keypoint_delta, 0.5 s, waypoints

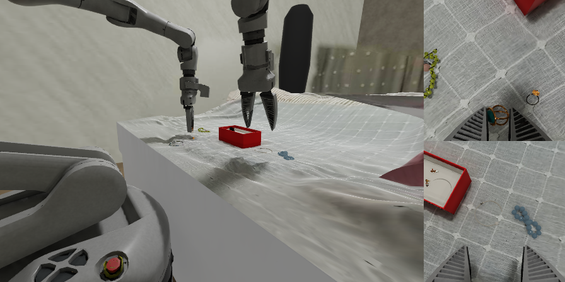R 154 107 649, 17 96 23, 81 0 -58, 73. L -103 181 975, 0 100 0, -11 0 -99, 28. Camera 221, 0 24 97, 100 0 0

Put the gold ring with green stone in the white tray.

R500500500496500503504500498 L626450392568492548568486491
